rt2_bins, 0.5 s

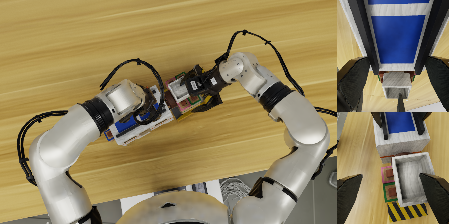R 295 -97 187, -9 62 -78, 98 18 3, 72. L 295 3 173, 8 -26 -96, 95 31 0, 64. Camera 126 -11 894, 19 -4 -98, -18 -98 0

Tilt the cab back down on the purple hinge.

0 93 97 117 177 138 81 21 117 160 124 136 131 128 182
